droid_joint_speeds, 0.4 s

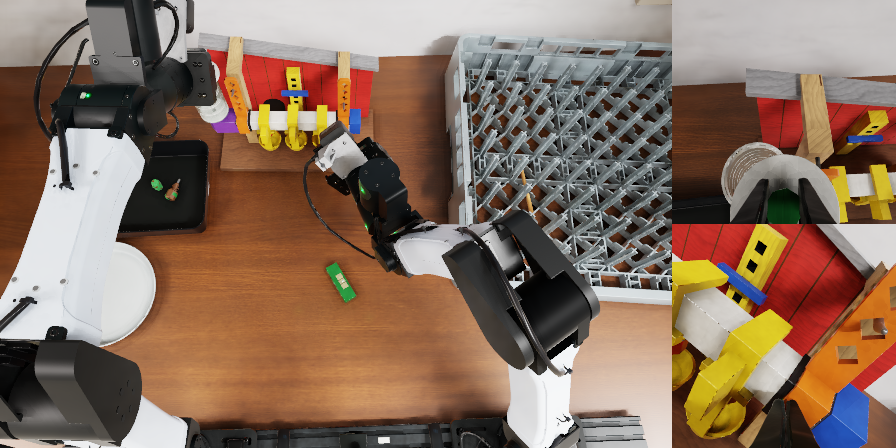R joints 31 122 58 54 13 -27, 499 -1 118, 94 30 -17, 34 -81 48, 3. L joints -3 103 98 -34 3 -2, 515 208 278, 77 -11 -63, -8 -99 7, 15. Camera 70 27 792, 36 -1 -93, -4 -100 0

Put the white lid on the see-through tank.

[0.00, 0.00, 0.00, 0.00, 0.00, 0.00, 0.98, 0.00, 0.14, 0.09, 0.02, -0.09, -0.10, 1.00]
